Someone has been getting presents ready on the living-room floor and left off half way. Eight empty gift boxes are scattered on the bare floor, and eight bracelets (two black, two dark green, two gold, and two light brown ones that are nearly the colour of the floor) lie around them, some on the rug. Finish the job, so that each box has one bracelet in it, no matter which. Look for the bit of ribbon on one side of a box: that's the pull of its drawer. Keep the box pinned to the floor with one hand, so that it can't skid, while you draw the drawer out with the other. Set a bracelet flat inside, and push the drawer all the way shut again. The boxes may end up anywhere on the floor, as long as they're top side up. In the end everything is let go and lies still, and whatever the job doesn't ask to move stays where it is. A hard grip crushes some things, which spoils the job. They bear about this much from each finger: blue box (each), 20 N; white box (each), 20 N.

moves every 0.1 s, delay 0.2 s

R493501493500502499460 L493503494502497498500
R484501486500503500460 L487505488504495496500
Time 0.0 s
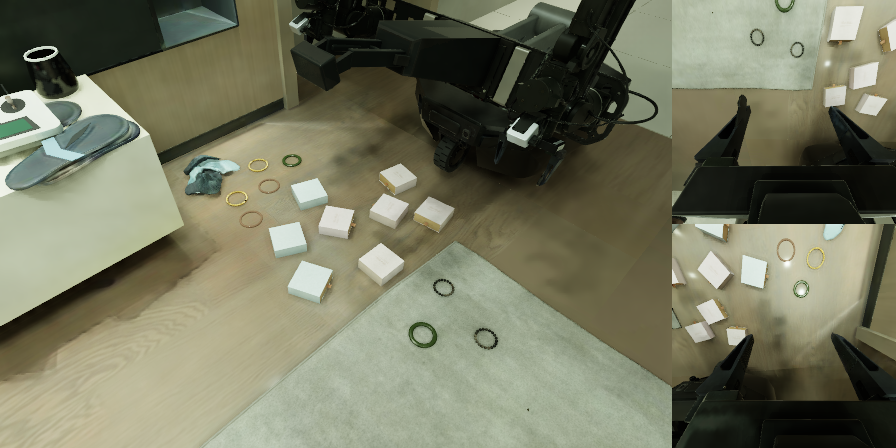C546 R484647556478596482441501581101 L596647430484597480434504575101

R468506473500506499460 L477515478507492494500
R456511463500508498460 L469525472509489492500
R453522457501508497460 L474531484509491493500
R471516472500505498462 L486522495503496495500
R473521472501505498478 L486523510506498498500
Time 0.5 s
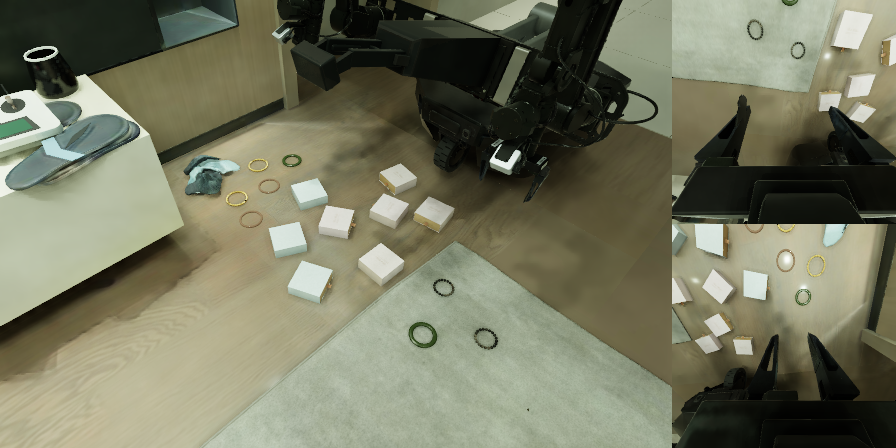C546 R474650548481597484447503585038 L588652423493599488426502567101

R480528466500505498500 L480538528510499498500
R487536456497504496500 L485551537509500493500
R519536463497504495500 L485554550513503493500
R539535469499504497500 L488553548511502492500
R562531471497501494500 L486552547510501493500
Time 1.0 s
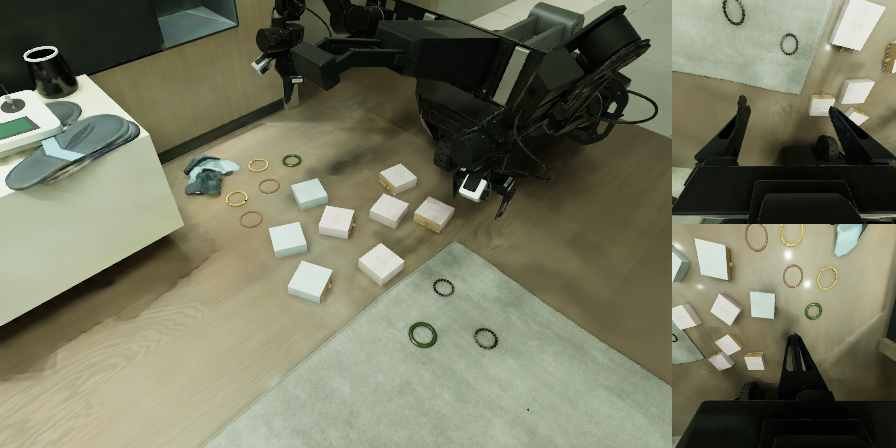C546 R463665530483598487456504590000 L578672430502600499421502561101

R566528477499501495500 L484552547509500494500
R566525479499502496500 L484552547510500494500
R565525480499502496500 L484552546510501494500
R564525480499501496500 L484552544509500494500
R562526480499502497500 L485551544509500494500
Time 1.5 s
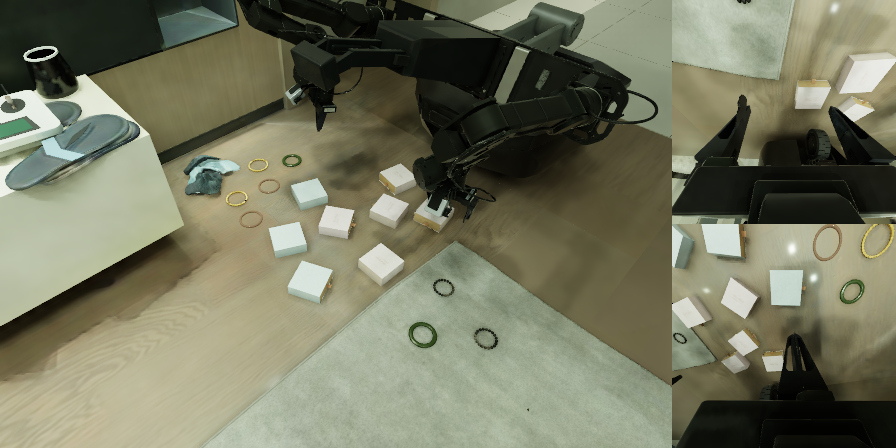C546 R489679517487598486462508592000 L571697454513598516421500562101

R561526479499503498500 L487550535506500495500
R561526478499504498500 L489549527504500496500
R561526478499504498500 L494540514
R560526478499504499500 L499531504
R560525478499504499500 L501516499
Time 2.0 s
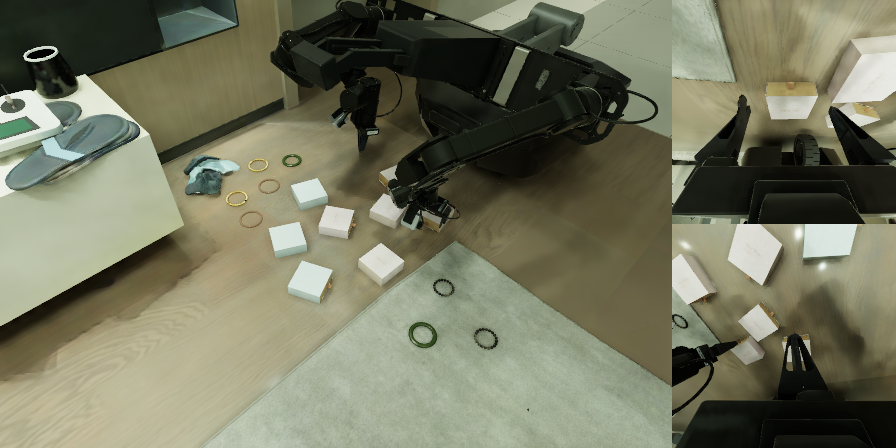C546 R520691508491599485466511593000 L564721472520594528421499562101

R560525477499505498500 L500506499
R560525477499505498500
R559526476498505499500
R558526476498504499500
R558526477499505498500
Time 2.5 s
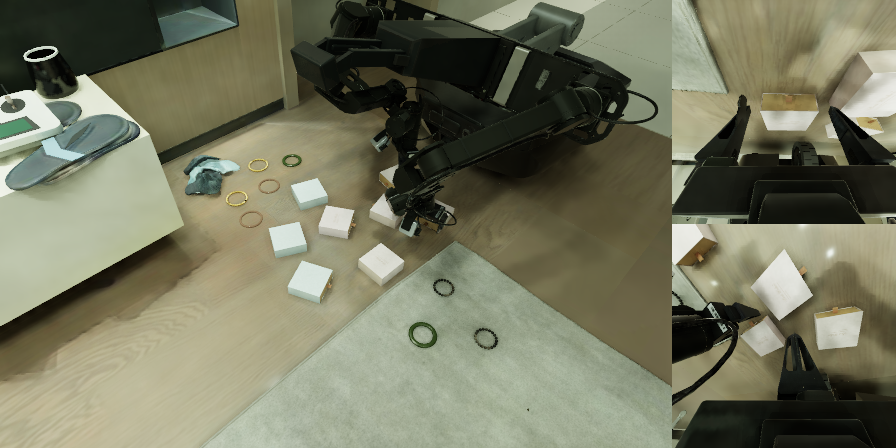C546 R550703498494599485471513595000 L564726472521594527421500561101

R549529479499505499500
R541532482499504499500
R522531489500503500500
R505529494
R495519497500502502500
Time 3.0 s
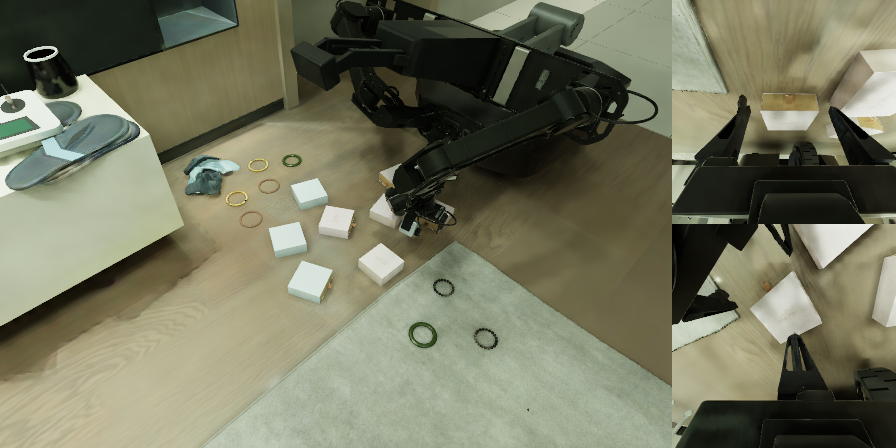C546 R576716489497599484475515596000 L564726472521594527421500561101

R494509497
R496503498
R497502498
R498501498
R498501498
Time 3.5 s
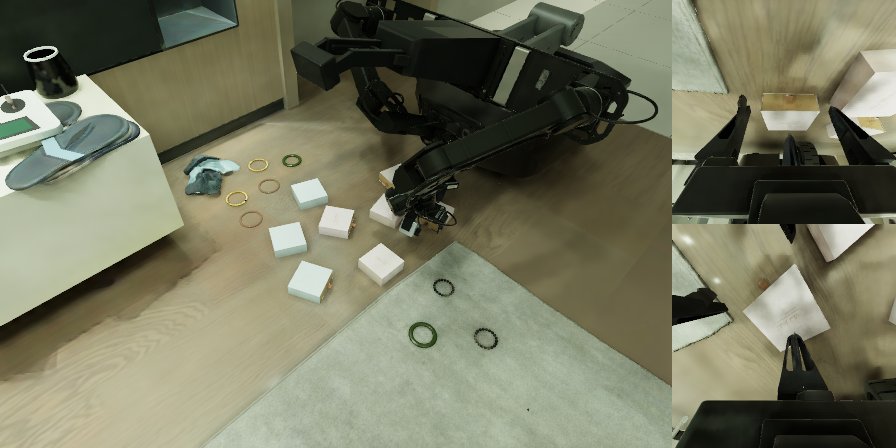C546 R576722489496599484475515596000 L564726472521594527421500561101

R498501499
R498501499
hold
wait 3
R498509501 L501512502500501501460
R498516501 L502524504499502501460
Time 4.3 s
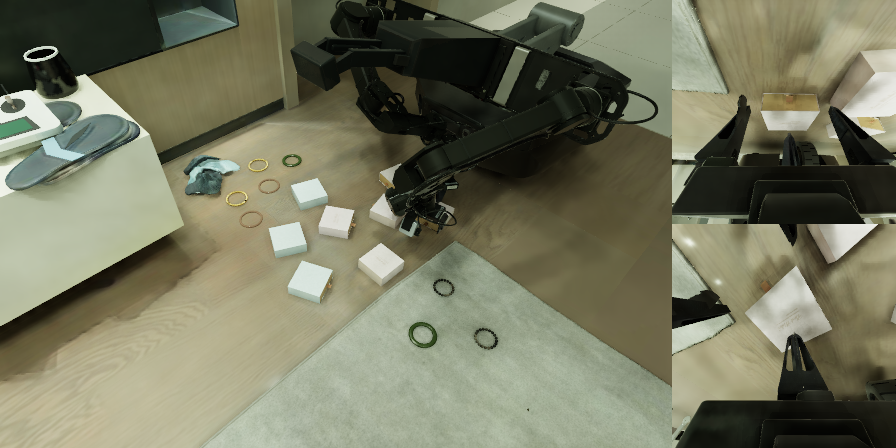C546 R576722488495599484476515596000 L564726472521594527421500561101

R498517502 L503523504499501500460
R499512502 L501515503500500501460
R501507500 L499507501500499501460
R501509500 L498502498499499501469
R500509501 L498500499499499500485
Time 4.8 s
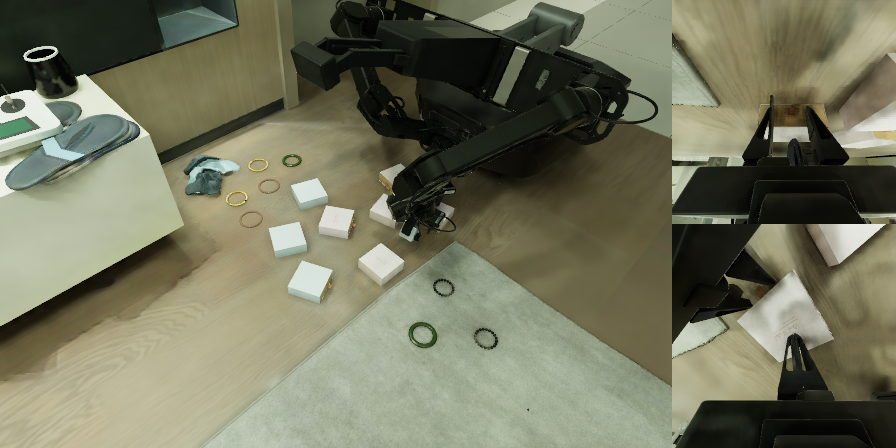C546 R575727488494599484476514596000 L566734474522594527423499563031

R499509502
R499509502 L495500493
R499509502 L489500487
R499508502 L482500478
R499508502 L476500470
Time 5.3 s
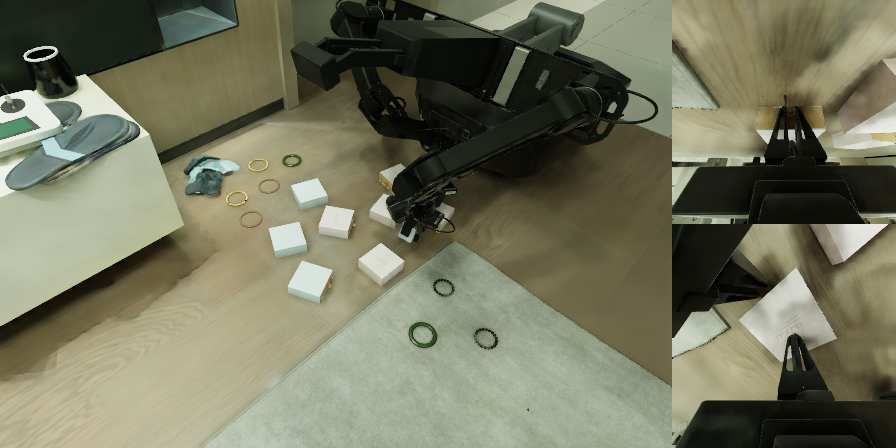C546 R576727488494598484476515596000 L565734473522594528422499563010

R499509502 L473500466
R499508502 L473500466
R499509503 L477500473
R499509502 L482500479
R498502502500501499500 L492500492
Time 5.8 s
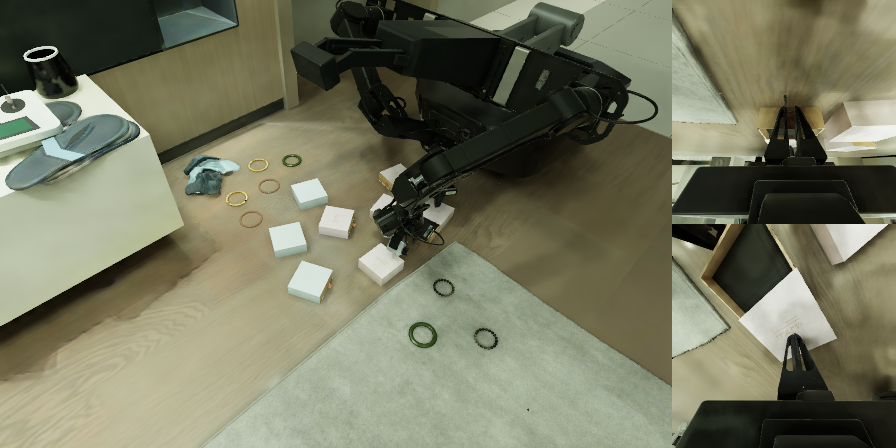C546 R576727488494598484476514596000 L556734463522593528422500563010

R498496501 L499500500
R498497501 L501500503
R499499502
hold
hold
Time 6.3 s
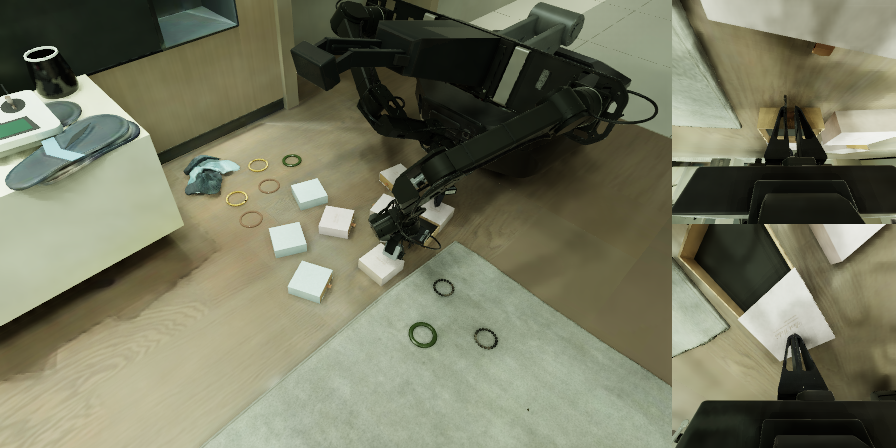C546 R576727488495599484476515596000 L553734458522594527422500563010

hold
hold
L498490496500500500540
L497480492500500500540
L504479471497498502540
L513484453495496504540
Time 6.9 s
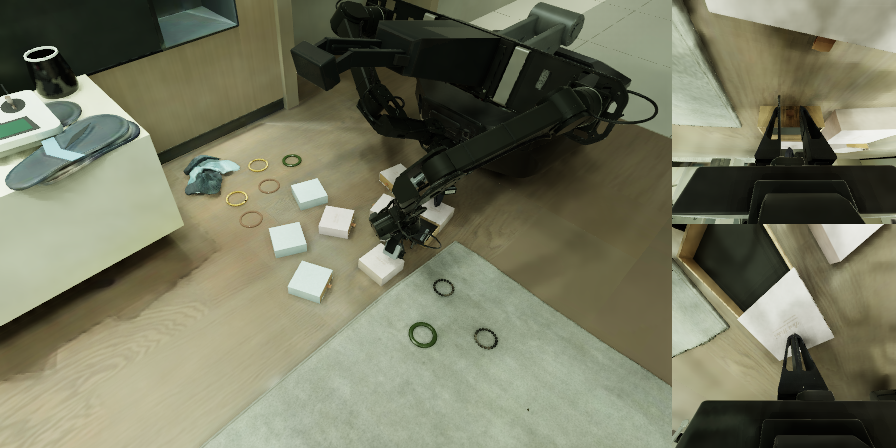C546 R576726488495599484476515596000 L553733458521594527422500563032

L524489438492494505530
L527489433491494505514
L526495438492495503500
L523503444494496502500
L515513467497498501500
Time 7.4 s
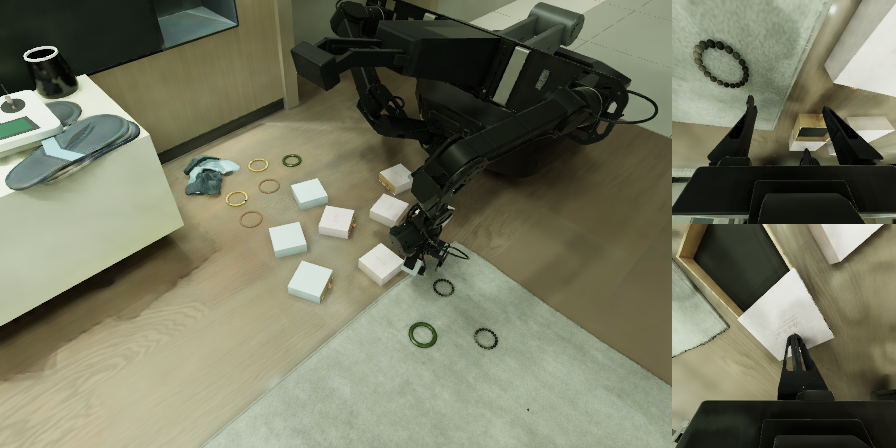C546 R576726488495599484476515596000 L559726433511598519417499556084

L509520486
L502515499
L501507500
L500501499
hold
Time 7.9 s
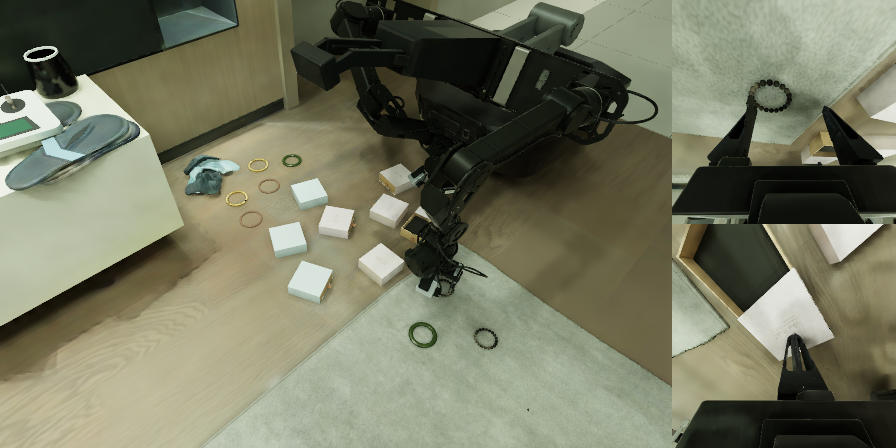C546 R576726488495599484476515596000 L565731422510598515416500554084

hold
hold
L499506496500500500460
L497511494500499500460
L499511496500499500460
L502508501501500499460
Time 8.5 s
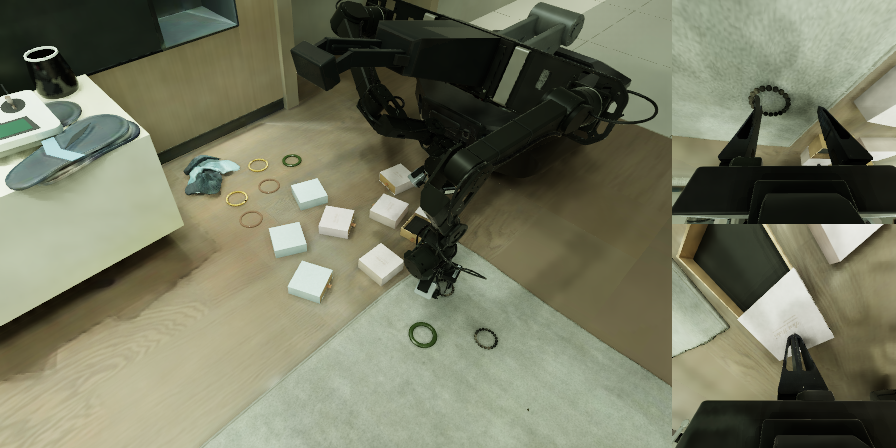C546 R576726488495599484476515596000 L563733421508599515416499554061

L502505501500500499461
L501503500500500499478
L502501501500500500494
L501500501500500500494
L501491503500499500494
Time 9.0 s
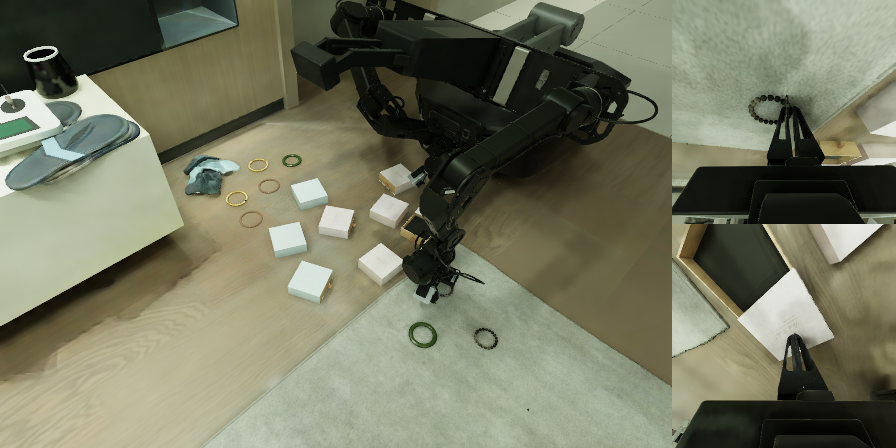C546 R576726488495599484476515596000 L563735420509599515416499554006

L499483505
L495479524500490500494
L488480542499481501494
L489480562501477500494
L492480570502475500495
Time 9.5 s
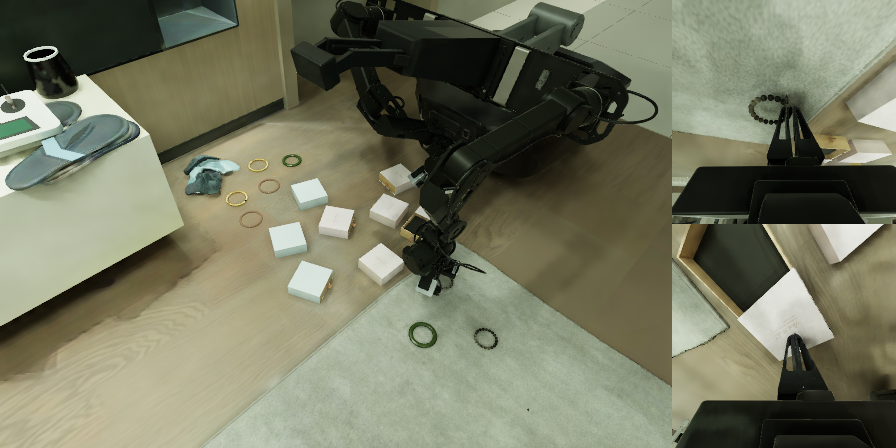C546 R576726488495599484476515596000 L562730425507599514410500544006

L491480572503475500494
L492480573503475500495
L490488563502480500495
L491497556503486500495
L496510532502493500495
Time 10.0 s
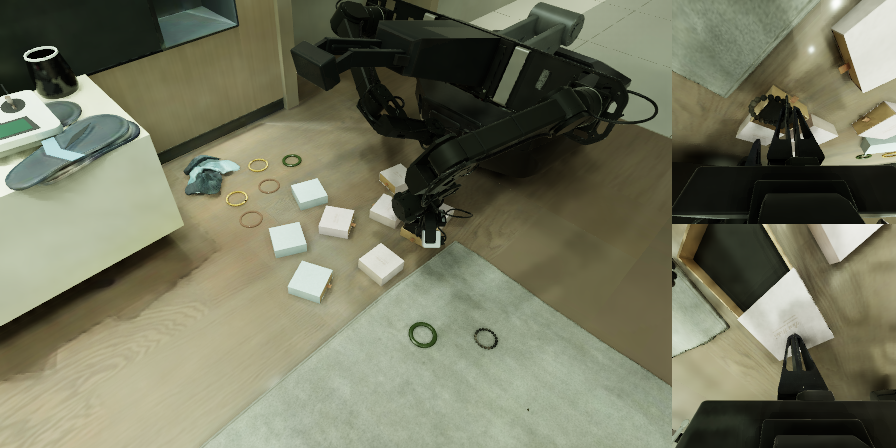C546 R576726488495599484476515596000 L555721456499599515400499498006

L499518513
L500514501
L499506499
L500500500
hold
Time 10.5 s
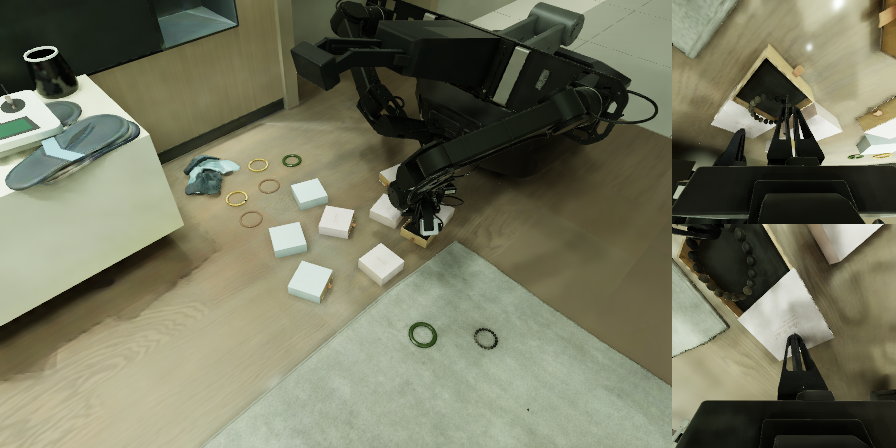C546 R576726488495599484476515596000 L554725468498598517401500489006

hold
L499504500
L499509500
L501513500
L501514500
L502511501
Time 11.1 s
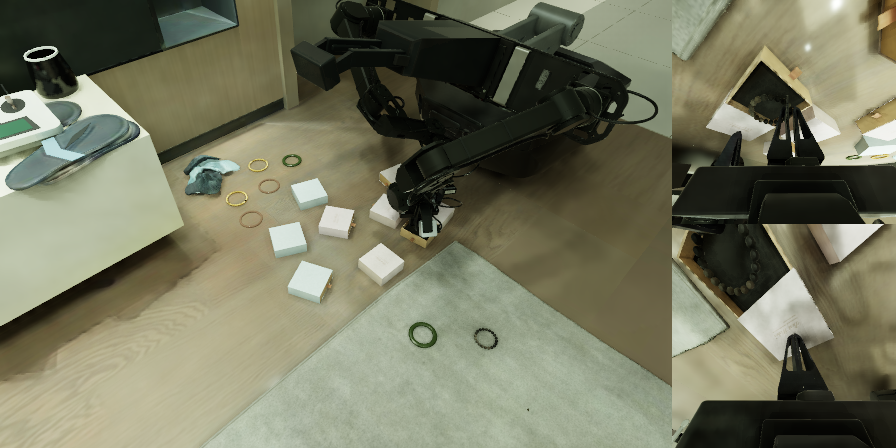C546 R576726488495599484476515596000 L553727467497598517401499488006

L502508502
L502505502
L501502501
hold
hold
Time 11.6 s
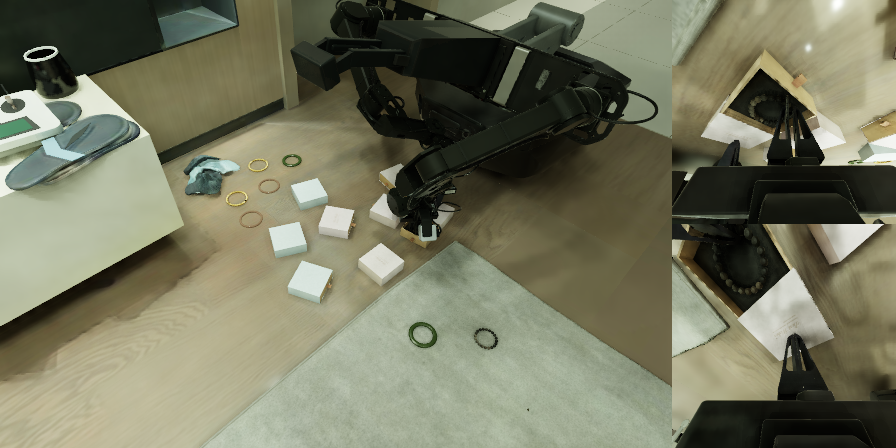C546 R576726488495599484476515596000 L554731468498598517401500488006

hold
L500500500500501500514
L500499500500501500508
L500489500
L500479500
L500480492502513499500
L501487483504526498500
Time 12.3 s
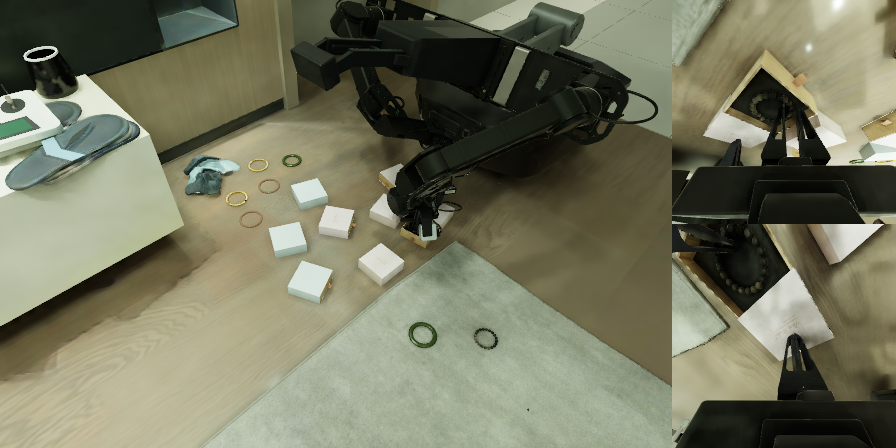C546 R576726488495599484476515596000 L554729468498598517401500489014

L500495474506535497500
L498499470507539497500
L498504468508535498500
L498508469509531499500
R500506500 L503518483505516499500
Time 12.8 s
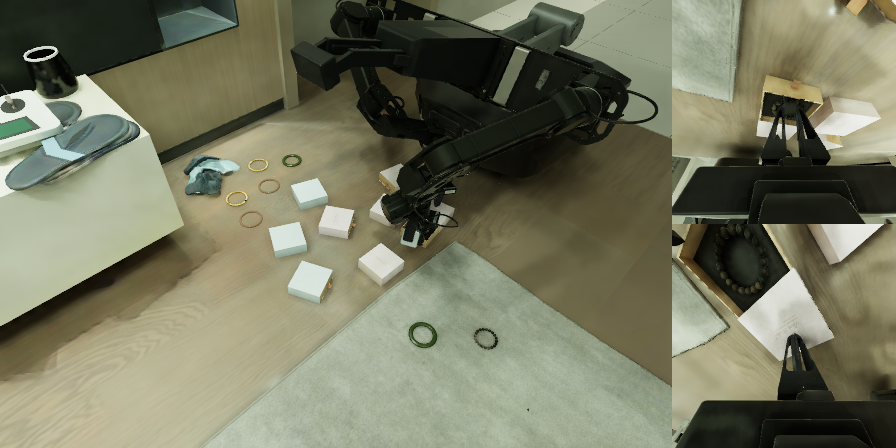C546 R576726488495599484476515596000 L556725460515596525411502545014

R501512501 L506525500
R500511501 L520517522
R499509503 L529506535
R499509503 L532499539
R498509503 L533498540
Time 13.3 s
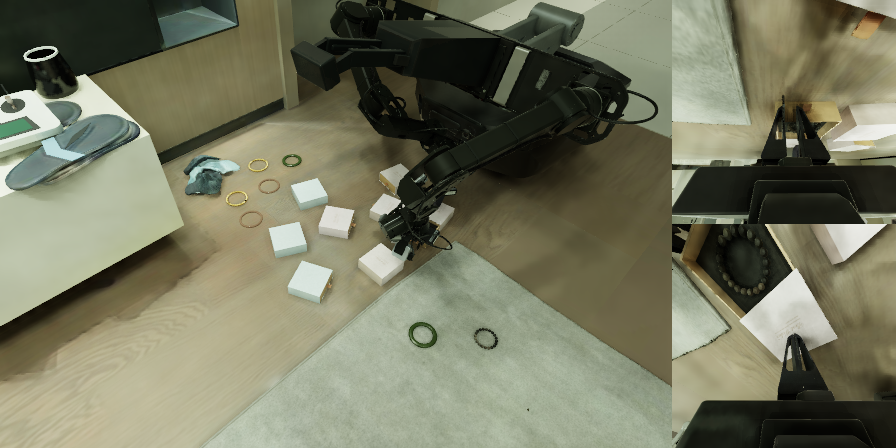C546 R576727487494598483477515596000 L559732457519595526421499562014

R498509504 L529498534
R498509504 L524497527
R498509504 L514498515
R498509504 L507498507
R498509504 L500497498
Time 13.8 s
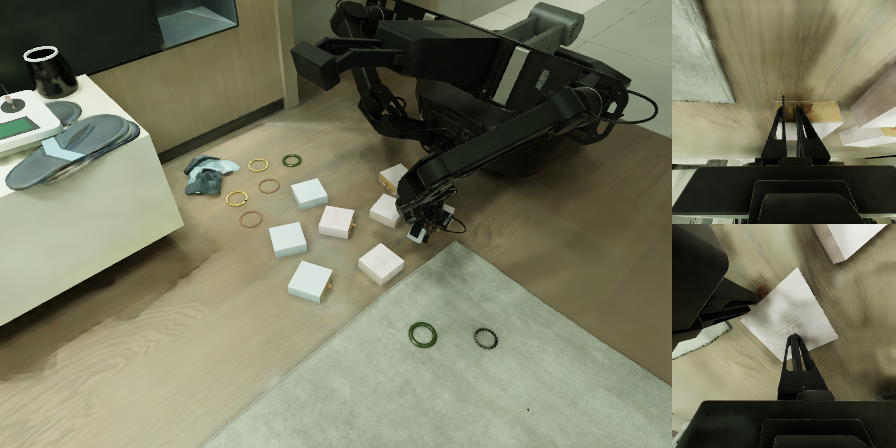C546 R576727487495598483477515596000 L570732471519595526422499562014

R498509504 L495497491
R498495503 L495490492
R497481502 L496484495
R499483502 L497488497
R501489496 L500494501
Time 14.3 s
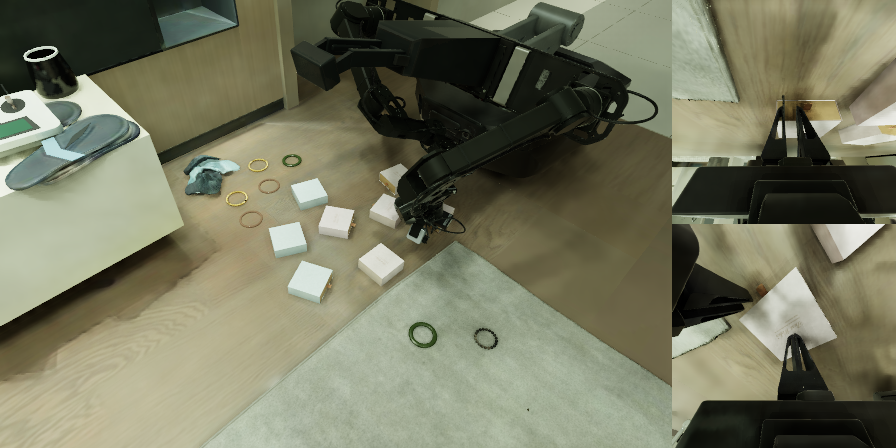C546 R576726488495599484477514596000 L569730469521594527422499563014

R501498499 L501498500
L501498500
L502498500
L501498500
hold
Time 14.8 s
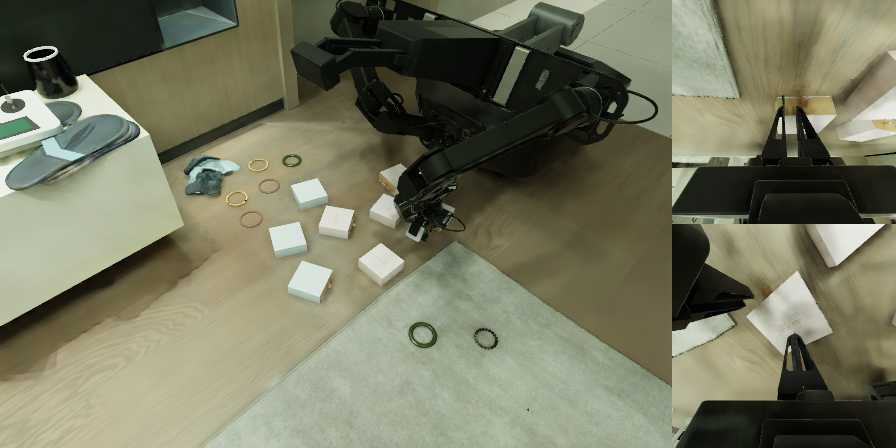C546 R575722487495598483477515596000 L569728469520594527422499563014

hold
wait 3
R496496504501499498540 L500500500500500500486
R492491507502496496540 L500500501500501500486
R474491518505492492540
R458493526507489489540
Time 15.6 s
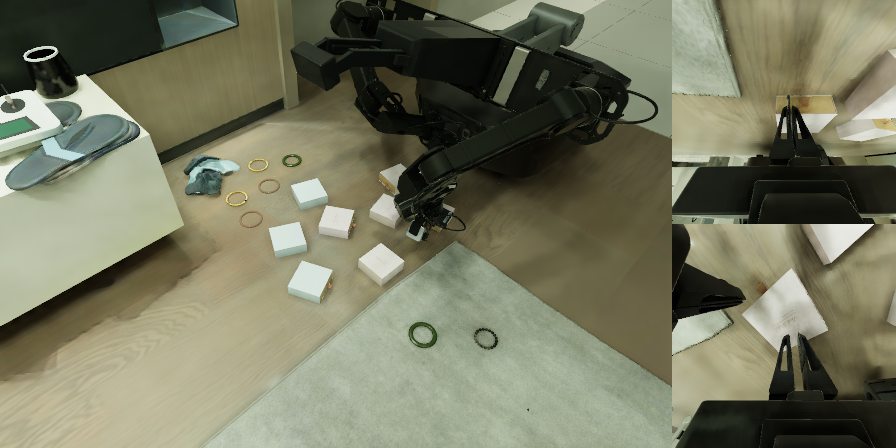C546 R575722490497599485475514596021 L569728469521594527422499563001

R445497536508486488540 L499494504498498501500
R444498539508485487540 L497488507497497502500
R445497541508485486524 L492484529496494505500
R445496539507486485509 L488485547494491507500
R451504534505489489500 L487487565495491509500
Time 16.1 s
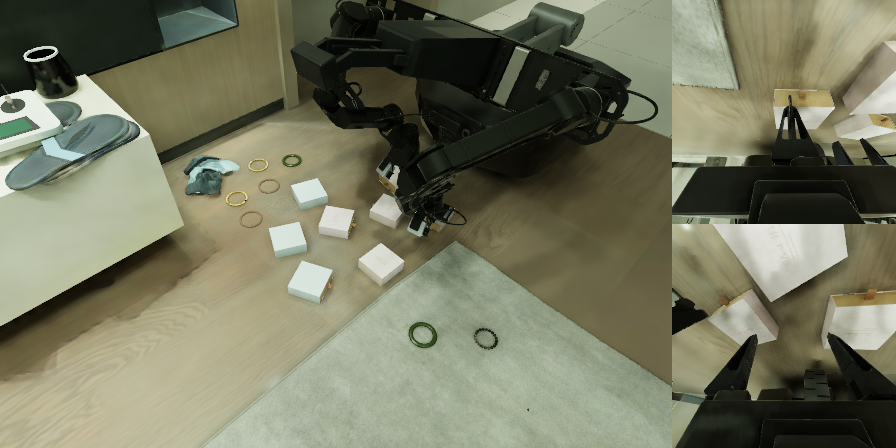C546 R556719504521598497458512590095 L568725471518595524420500560000

R457511529503493492500 L489490568495491509500
R477517518502497496500 L486491567495490510500
R490520508 L485491567495489510500
R500512499 L483492567495489511500
R500505498 L484492567495489511500
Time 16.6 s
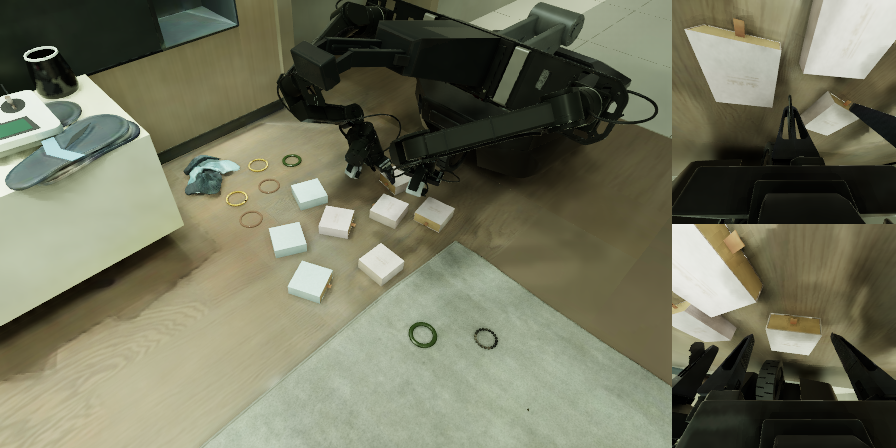C546 R537723518536593508447513584100 L561719500500599514410494544000

R499502499 L486500558497491509500
R499501497 L488507551498494507500
R499501497 L493517527498496504500
R499501497 L497522511
L500515501
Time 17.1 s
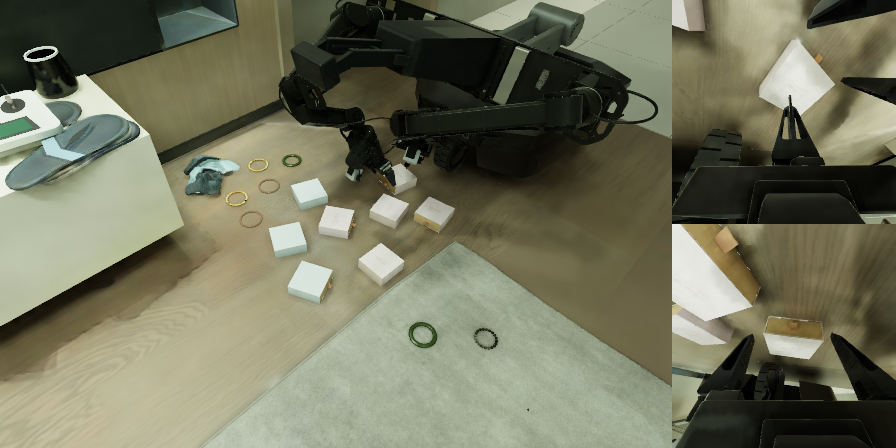C546 R538725518536593508447513584100 L555719527484599506406483531000

L499507497
hold
hold
hold
R502514502500499500460 L497506502
R504528503500499500460 L495512503
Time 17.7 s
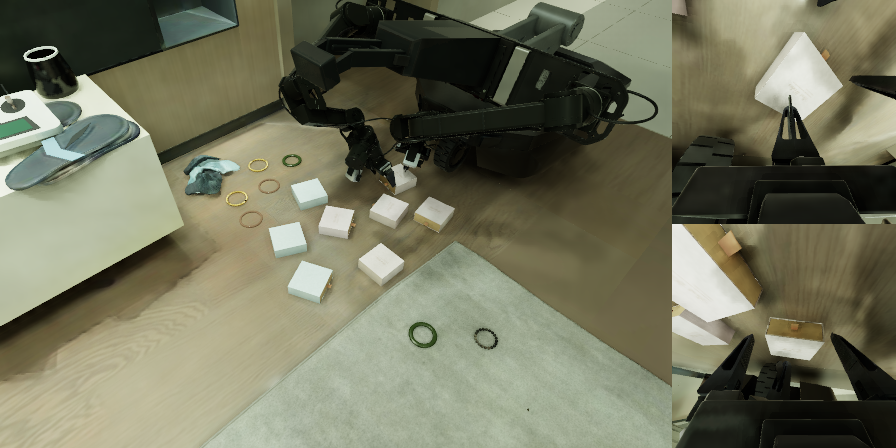C546 R538725518536593508447514584100 L555724528483598505406483530000

R504526505501500500460 L496513502
R503517504501500500460 L501512500
R501507500500500500460 L502509500
R500502499500500500470 L502508500
R501500500500500500486 L502506500
